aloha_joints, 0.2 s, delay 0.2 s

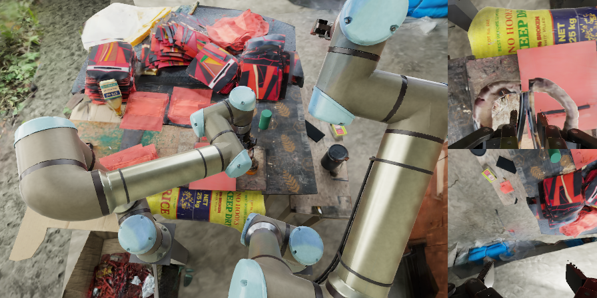R joints 75 -117 84 -107 -94 3, 423 -273 660, 72 -26 -64, 33 94 -1, 87. L joints 30 -94 110 -108 -90 -51, 342 -43 210, 0 0 -100, 14 99 0, 26. Camera -118 -14 1054, 48 3 -88, 6 -100 0
[0.530, -1.636, 1.923, -1.876, -1.576, -0.887, 0.30, 1.316, -2.037, 1.460, -1.874, -1.643, 0.056, 0.99]

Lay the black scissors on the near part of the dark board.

[0.388, -1.416, 1.669, -1.838, -1.573, -1.134, 0.00, 1.316, -2.037, 1.460, -1.874, -1.643, 0.056, 1.00]
